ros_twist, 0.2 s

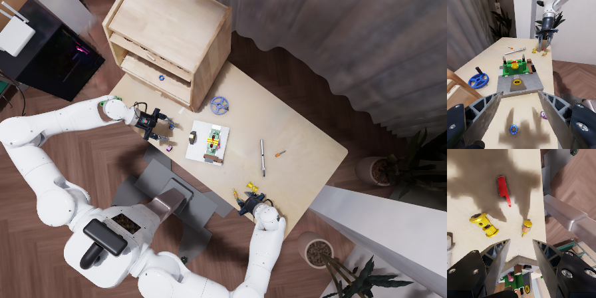R 342 -318 69, 0 48 -88, -92 34 18, 42. L 393 138 165, 20 -78 -60, -97 -24 -1, 65. Camera 429 -148 1280, 4 3 -100, 58 -81 0

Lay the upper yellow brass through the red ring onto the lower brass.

right_twist: {linear: {x: 0.068, y: -0.076, z: -0.014}, angular: {x: 0.02, y: -0.21, z: 0.33}}
right_gripper: {position: 0.041}
left_twist: {linear: {x: 0.000, y: 0.000, z: 0.000}, angular: {x: 0.00, y: 0.00, z: 0.00}}
left_gripper: {position: 0.065}
